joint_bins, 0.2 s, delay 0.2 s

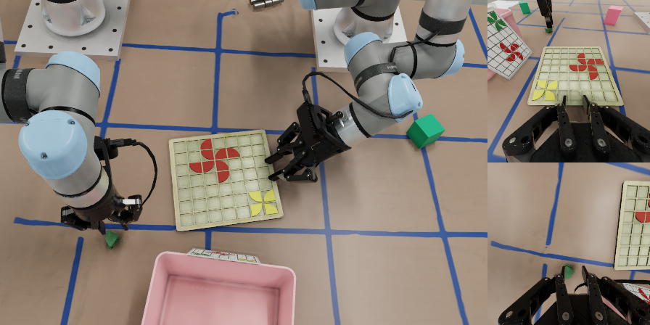R joints 94 -65 104 -130 -88 -186, 568 -184 40, -2 5 -100, -19 98 5, 40. L joints -80 -111 -141 -17 45 90, 420 125 19, 12 -70 -71, -99 -17 0, 39. Camera 866 10 817, -50 6 -87, 0 100 7

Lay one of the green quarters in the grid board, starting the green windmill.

128 128 129 127 129 129 113 128 128 128 128 128 128 111
